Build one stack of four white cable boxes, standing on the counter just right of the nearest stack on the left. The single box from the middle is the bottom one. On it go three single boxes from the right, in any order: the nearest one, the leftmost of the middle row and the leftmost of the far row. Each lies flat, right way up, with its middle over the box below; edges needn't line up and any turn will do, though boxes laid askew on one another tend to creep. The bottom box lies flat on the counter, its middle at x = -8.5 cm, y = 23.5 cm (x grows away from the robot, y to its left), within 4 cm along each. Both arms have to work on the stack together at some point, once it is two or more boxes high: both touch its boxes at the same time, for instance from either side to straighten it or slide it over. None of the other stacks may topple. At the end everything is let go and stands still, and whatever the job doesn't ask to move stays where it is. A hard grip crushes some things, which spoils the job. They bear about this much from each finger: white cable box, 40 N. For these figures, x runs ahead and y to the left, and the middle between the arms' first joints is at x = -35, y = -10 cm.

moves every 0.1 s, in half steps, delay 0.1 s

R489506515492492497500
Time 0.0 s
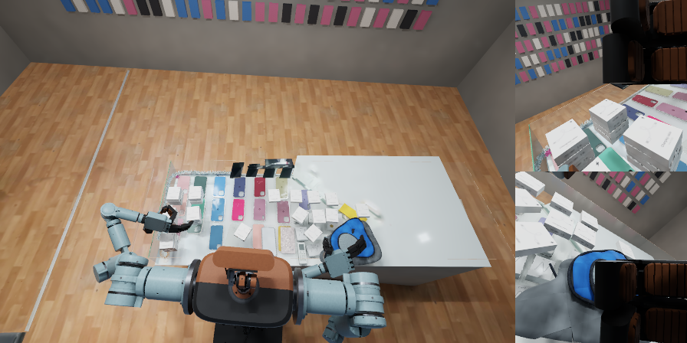C558 R603801343502563577400498505145e593797266 L397801379505537593600502494147e363785315

R478510532486484495500
R467516548477476492491
R456522561471470488491e504500504
R453524568469468488493e507500508
R453526568465466488495
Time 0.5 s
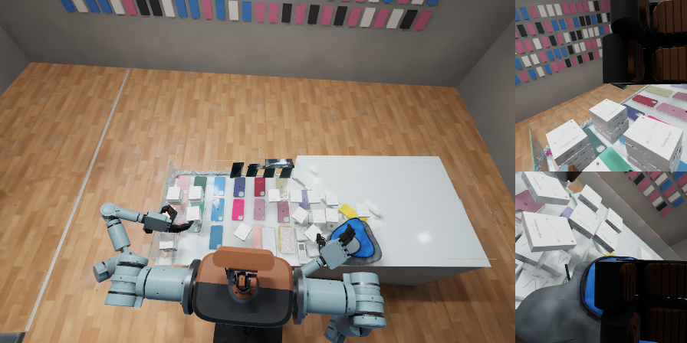C558 R595807354494579561401504485133e595797268 L397801379505537593600502494147e363785315

R451524570467464486493
R451524570467466486500
R451522572467466488493
R451522572467466490495
R451522572467466488493
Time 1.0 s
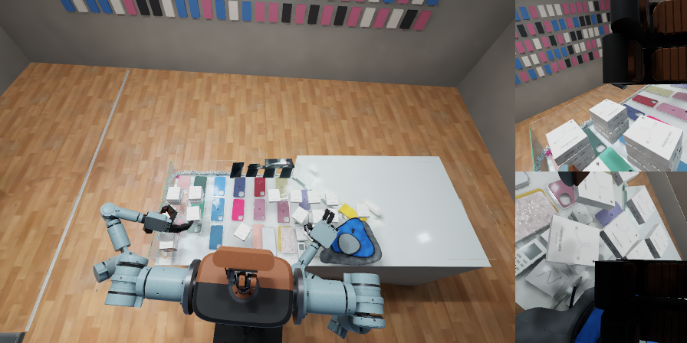C558 R582815371490596526412504452117e599797275 L397801379505537593600502494147e363785315

R451522572467466488495
R455526567469470490494
R457530565473472492500
R473534544484482495500
R490534523494492498500
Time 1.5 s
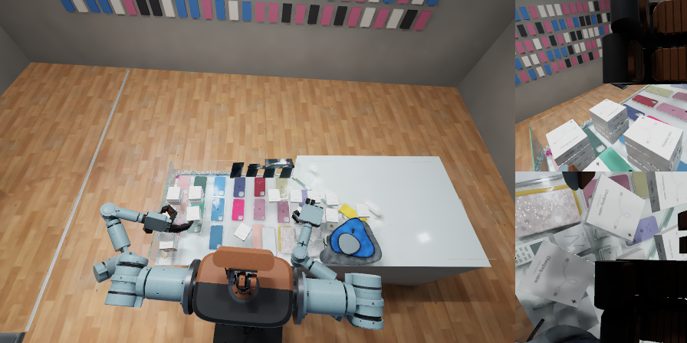C558 R569824387497600494429494430104e599796288 L397801379505537593600502494147e363785315

R499520508
R500502504
R500498504
R500498504
R500498504
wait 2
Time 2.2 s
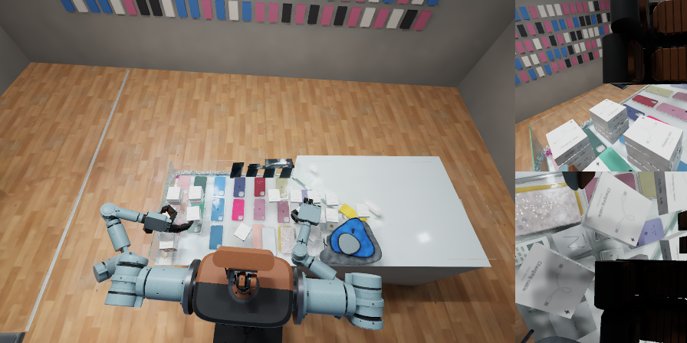C558 R569828389497600492431492428104e599795290 L397801379505537593600502494147e363785315

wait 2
R496520500500502500500
R492540501
R492544501
R496542500
R500534500
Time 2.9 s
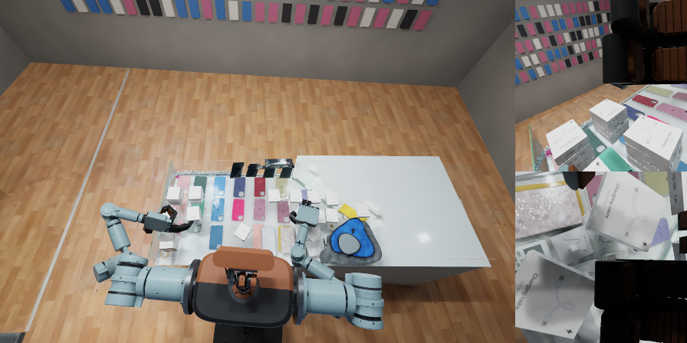C558 R568834389497600492430492429104e597795290 L397801379505537593600502494147e363785315

R502526500
R500516500500502498491
R500506500500500498491
R498502500500500500473
R500502500500500500476
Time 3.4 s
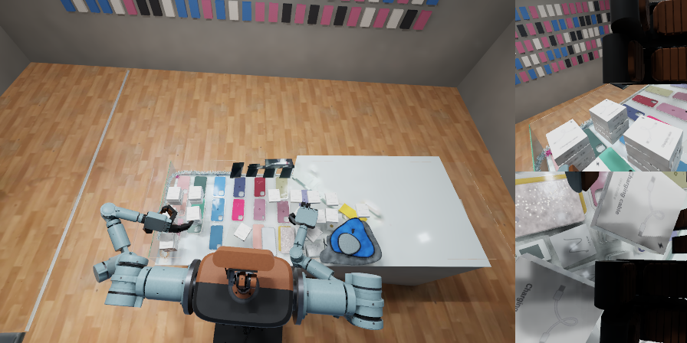C558 R567840389498600492430493429094e596795291 L397801379505537593600502494147e363785315

hold
hold
hold
hold
R500490500500500500471
R500478500500500500471
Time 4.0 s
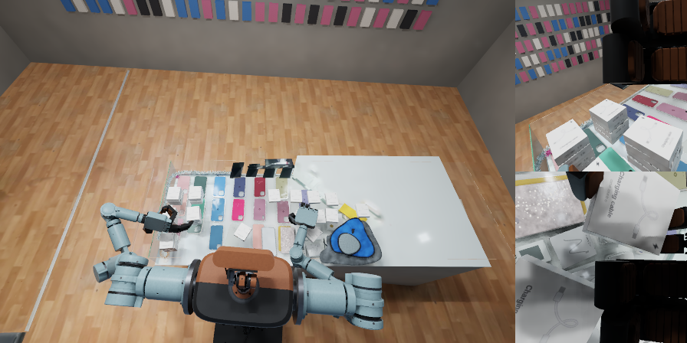C558 R567840389498600492430493429072e596795291 L397801379505537593600502494147e363785315

R500470500500500502478
R500466500500500502478
R500480500502500500478
R500494500
hold
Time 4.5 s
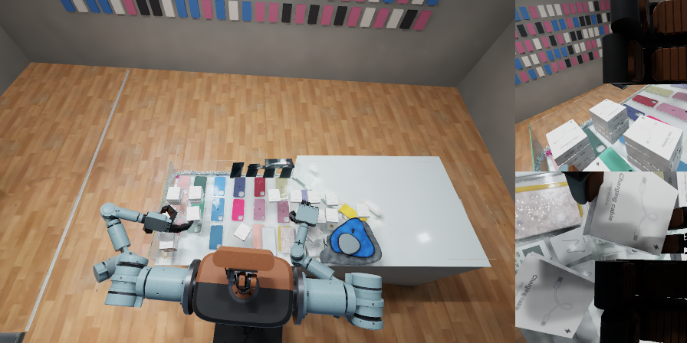C558 R567833390498600493430493429070e597795291 L397801379505537593600502494147e363785315

hold
hold
R492484497498496500490
R484468495498492500490
R453466489496472502490
R428470481494456502490
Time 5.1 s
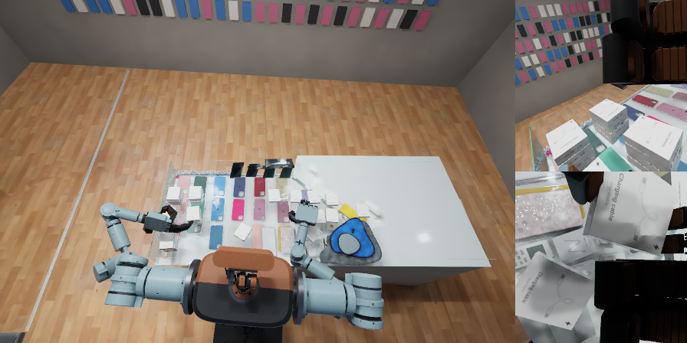C558 R564829389499600491435493424070e598795290 L397801379505537593600502494147e363785315

R420480478494452500490
R416490478492448501490
R416492478492448501490
R416492478496448500490
R414492478498448502490
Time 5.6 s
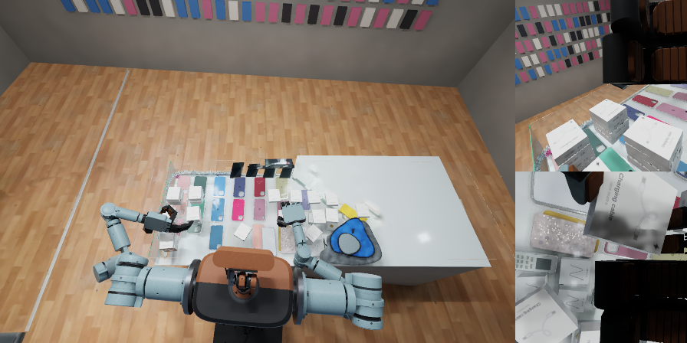C558 R544826383504599485472487405070e605794291 L397801379505537593600502494147e363785315

R416494478498448502490
R416496480498448502490
R418496480500448502490
R418496480504448502490
R416498480504448504490
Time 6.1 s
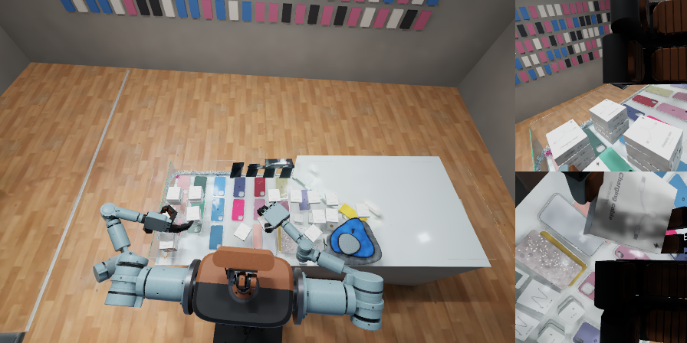C558 R518824376509599488527486405070e609789302 L397801379505537593600502494147e363785315

R414500480504448506490
R414498482506448506490
R416502482504452506490
R420504482504454506490
R445514486502468504490
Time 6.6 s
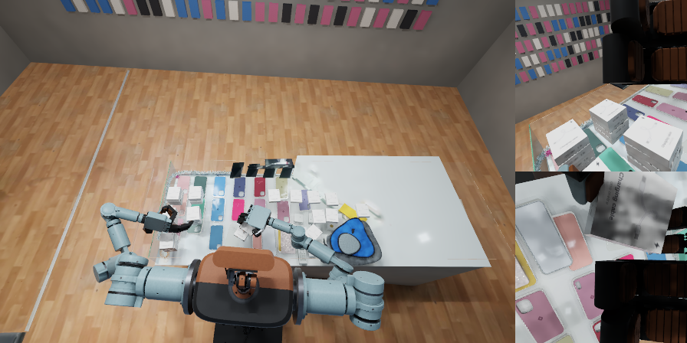C558 R495825370508600497570492429070e597787310 L397801379505537593600502494147e363785315

R468522494500482502490
R486516497500492502490
R494502498
hold
hold
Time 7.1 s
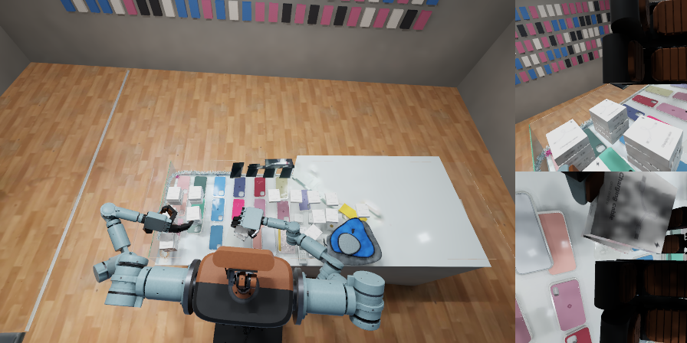C558 R489828369507600499578494437070e588786312 L397801379505537593600502494147e363785315

hold
R504512500500510500514
R506526498498518500508
R504526494498510500507
R500520494
R500514498
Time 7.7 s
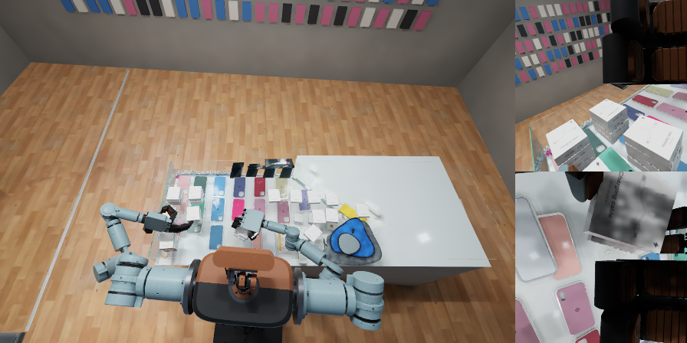C558 R490832368507600498573494432072e587789308 L397801379505537593600502494147e363785315

R500510498
R500504500
R500502500
R500502500500500500533
R500500500500500500533
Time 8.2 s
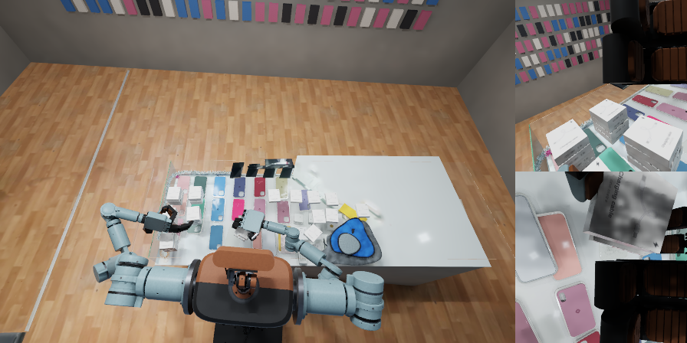C558 R490834368507600498573494432079e586789307 L397801379505537593600502494147e363785315

R498498500500500500515
hold
hold
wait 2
R500472500
R500444500
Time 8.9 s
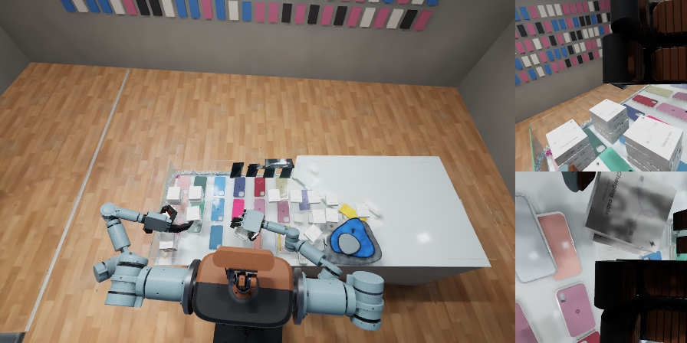C558 R490833368507600497573493432099e587789308 L397801379505537593600502494147e363785315

R520432523502512500500
R537428541502522500500
R559450566502536498500
R572474585504548498500
R576486587502552498500
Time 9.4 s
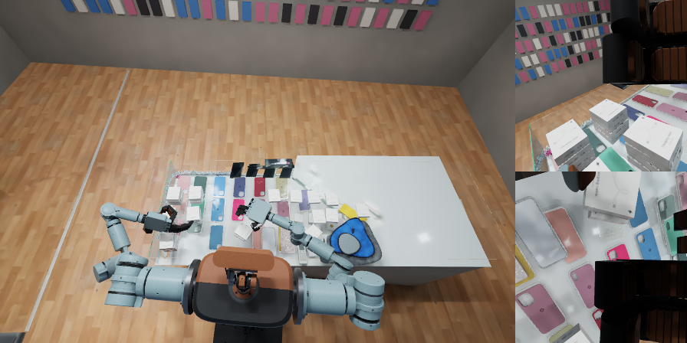C558 R499818379506600496556493417100e598786312 L397801379505537593600502494147e363785315

R576490585500552500500
R576500587500552500505
R574510585498552500505
R572520585500552500500
R572524585500552500500
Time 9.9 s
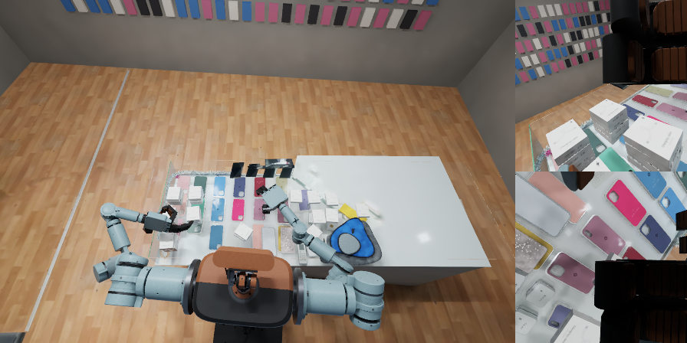C558 R520818403504600494509493401104e597787311 L397801379505537593600502494147e363785315

R564534576498546500500
R557536570500540500500
R535538542500524498500
R513538517500510496500
R504522506
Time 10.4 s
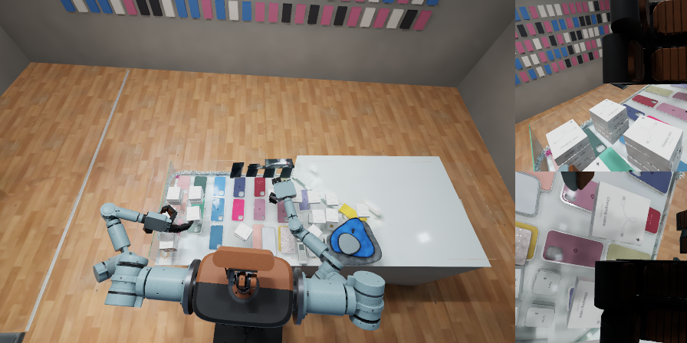C558 R534826419501600492475492403104e587785314 L397801379505537593600502494147e363785315

R502504502
hold
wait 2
R500518500
R502534498
R504536500
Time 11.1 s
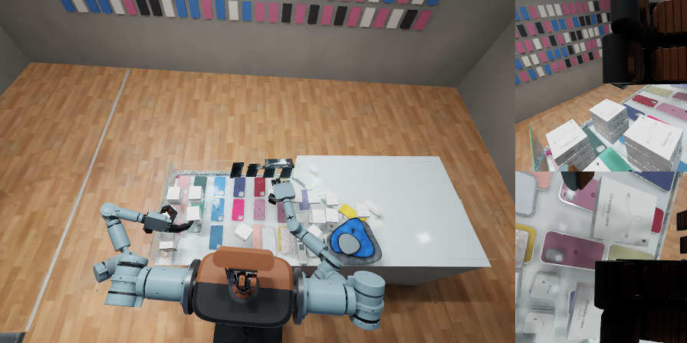C558 R534832419501600491474492404104e586784315 L397801379505537593600502494147e363785315

R502532500
R502526500
R502522500
R502512500502500500495
R500506500502500500495
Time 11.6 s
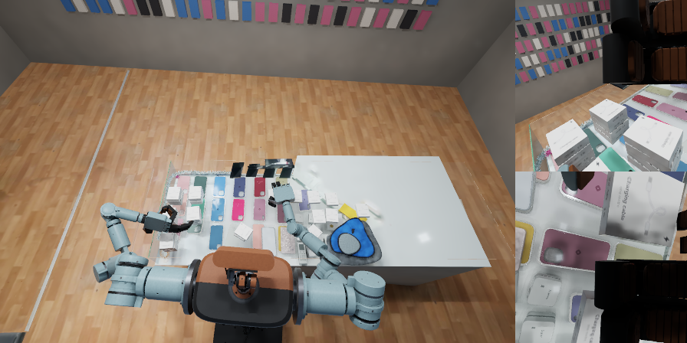C558 R534839419501600492474492404104e585783316 L397801379505537593600502494147e363785315

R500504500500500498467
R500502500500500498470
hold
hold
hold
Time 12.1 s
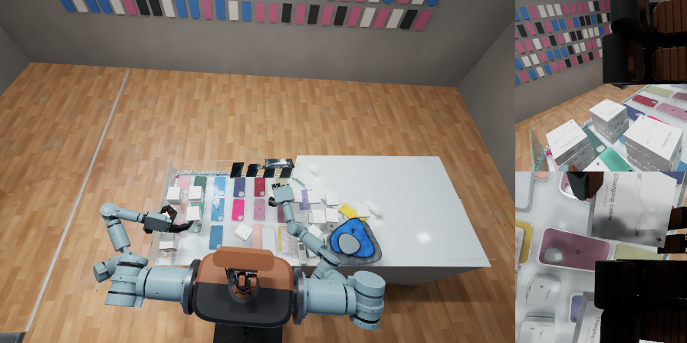C558 R534839419502600492474493404073e584783317 L397801379505537593600502494147e363785315

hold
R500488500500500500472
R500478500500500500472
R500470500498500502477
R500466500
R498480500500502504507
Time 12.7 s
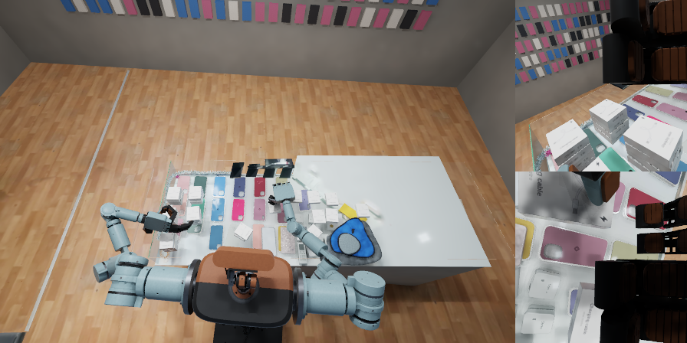C558 R535834419503600492474493404035e586784316 L397801379505537593600502494147e363785315

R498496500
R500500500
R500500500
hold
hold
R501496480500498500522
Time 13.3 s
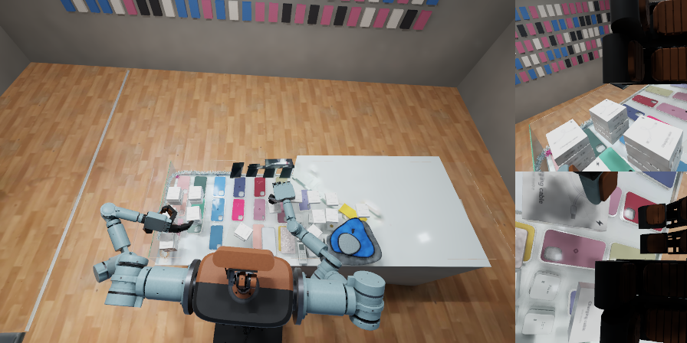C558 R534832419501600492474493404038e586785314 L397801379505537593600502494147e363785315

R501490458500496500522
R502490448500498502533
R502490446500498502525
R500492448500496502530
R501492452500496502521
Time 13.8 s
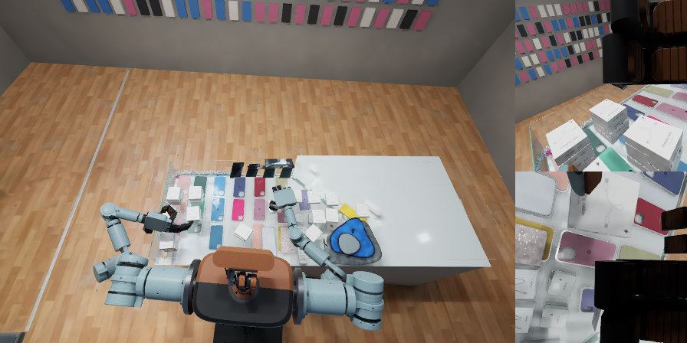C558 R534830408502600493477493403086e590790305 L397801379505537593600502494147e363785315

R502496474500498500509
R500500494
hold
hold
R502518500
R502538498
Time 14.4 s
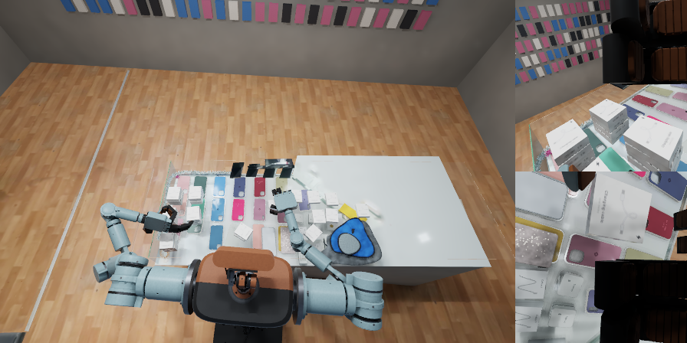C558 R534829403502600493478493403100e592792300 L397801379505537593600502494147e363785315

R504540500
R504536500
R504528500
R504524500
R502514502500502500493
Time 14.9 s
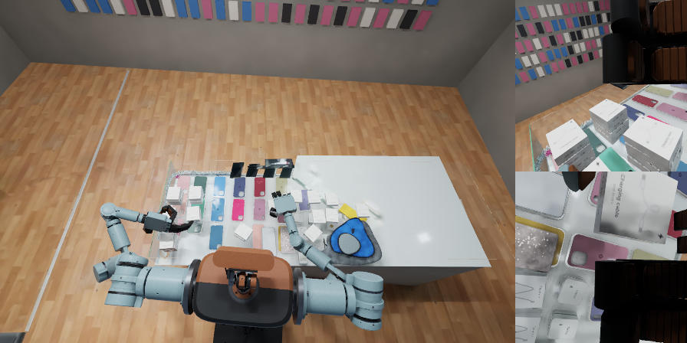C558 R535838403501600493478493403100e593792302 L397801379505537593600502494147e363785315

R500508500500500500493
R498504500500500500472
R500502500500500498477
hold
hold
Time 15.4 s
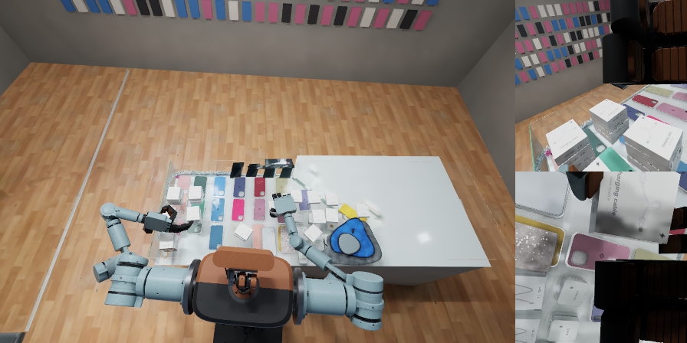C558 R535840403502600493477493403074e592791303 L397801379505537593600502494147e363785315

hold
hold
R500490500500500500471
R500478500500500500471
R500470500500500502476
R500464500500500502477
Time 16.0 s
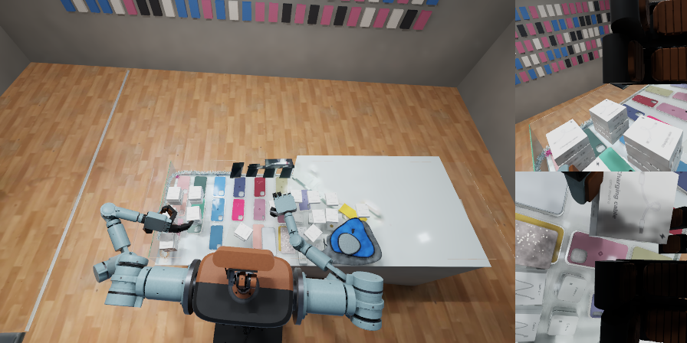C558 R535837404503600493477494403072e593792302 L397801379505537593600502494147e363785315

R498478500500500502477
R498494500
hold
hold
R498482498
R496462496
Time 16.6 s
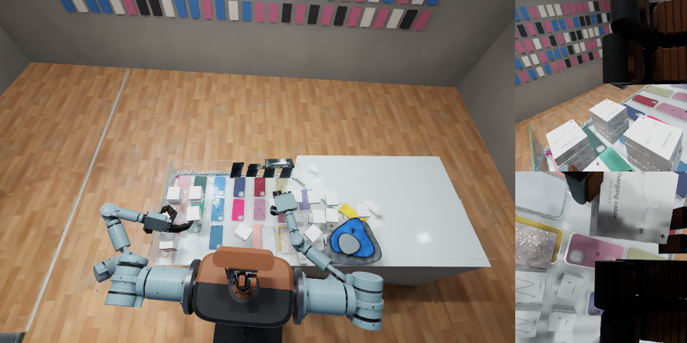C558 R535833404502600493477494403071e593792301 L397801379505537593600502494147e363785315

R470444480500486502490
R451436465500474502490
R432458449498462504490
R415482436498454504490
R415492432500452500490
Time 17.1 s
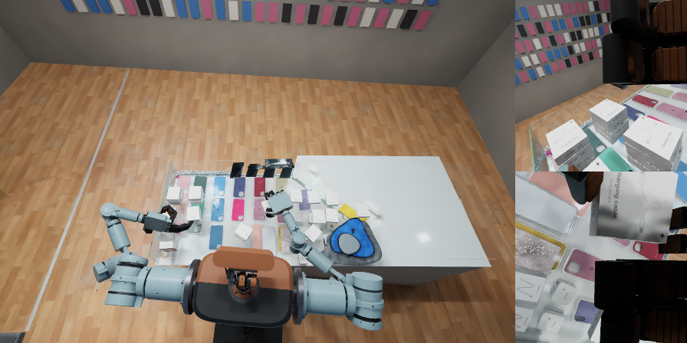C558 R523821395503600493500493400071e595793299 L397801379505537593600502494147e363785315

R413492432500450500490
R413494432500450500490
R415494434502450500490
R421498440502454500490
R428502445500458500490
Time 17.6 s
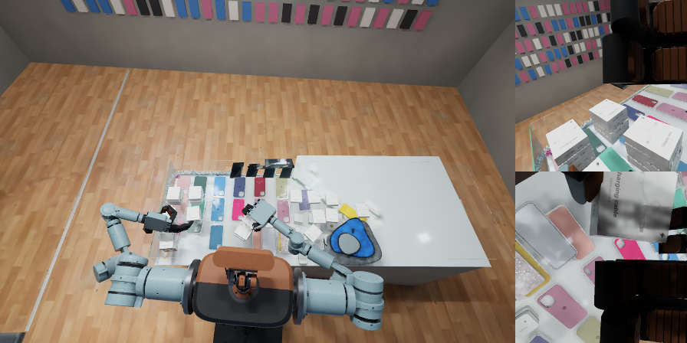C558 R499819376505600496546494411071e598790305 L397801379505537593600502494147e363785315

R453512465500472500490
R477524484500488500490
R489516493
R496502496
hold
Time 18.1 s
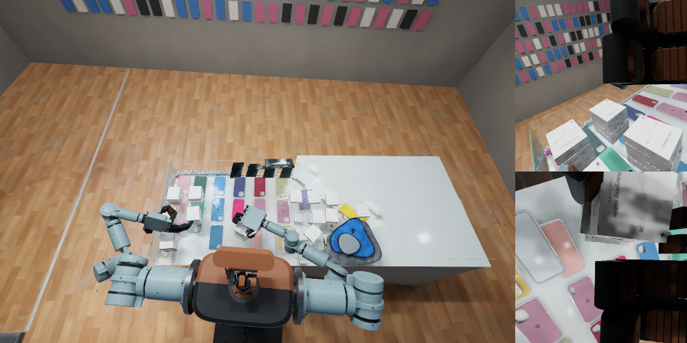C558 R490823369506600496560493421071e592790306 L397801379505537593600502494147e363785315

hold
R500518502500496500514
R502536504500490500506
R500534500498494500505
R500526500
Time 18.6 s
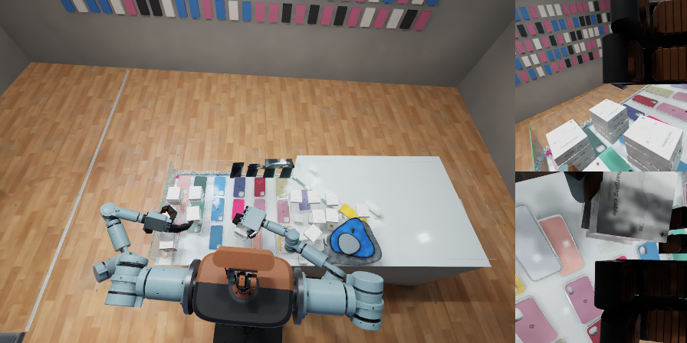C558 R491827370507600498564494423073e590790305 L397801379505537593600502494147e363785315

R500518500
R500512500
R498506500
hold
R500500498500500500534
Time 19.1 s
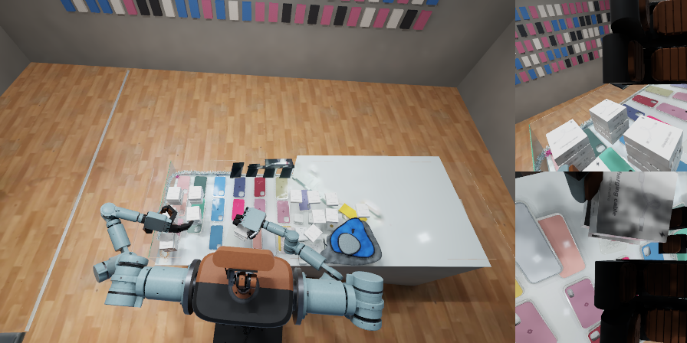C558 R491830370506600497564494423073e587791303 L397801379505537593600502494147e363785315

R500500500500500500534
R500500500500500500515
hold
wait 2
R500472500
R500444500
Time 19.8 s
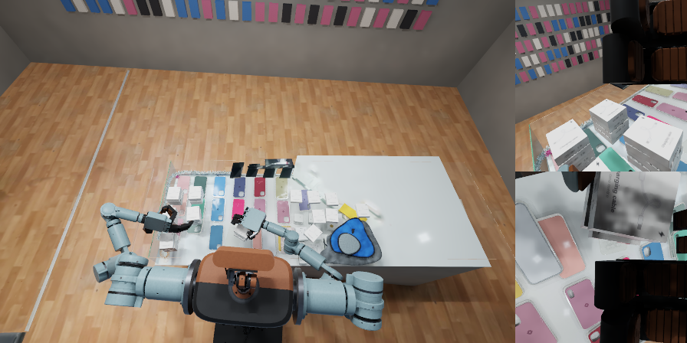C558 R491829370506600496564493423099e589791303 L397801379505537593600502494147e363785315

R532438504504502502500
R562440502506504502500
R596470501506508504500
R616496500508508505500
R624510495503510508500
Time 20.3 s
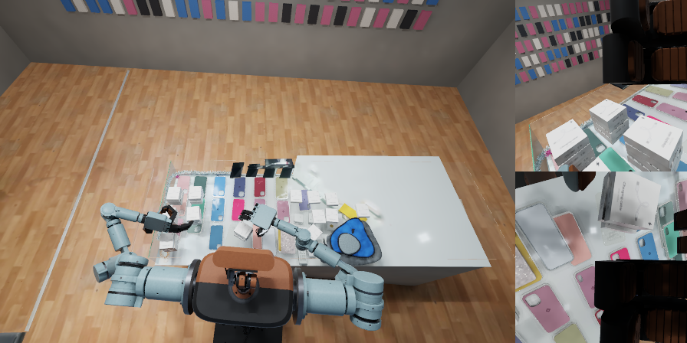C558 R505817370503600500561498421100e606789304 L397801379505537593600502494147e363785315

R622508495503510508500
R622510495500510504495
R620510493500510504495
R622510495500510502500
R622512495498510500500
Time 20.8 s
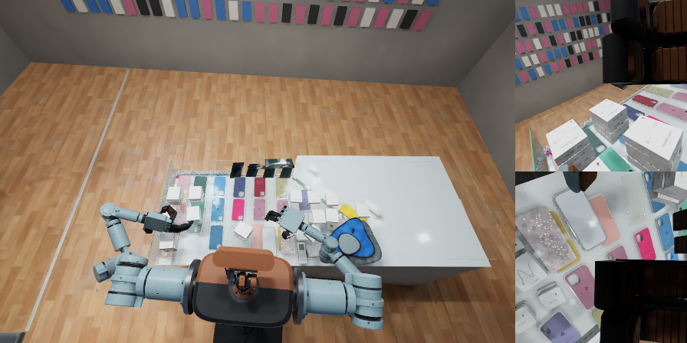C558 R538819369498600502554503416097e621791285 L397801379505537593600502494147e363785315

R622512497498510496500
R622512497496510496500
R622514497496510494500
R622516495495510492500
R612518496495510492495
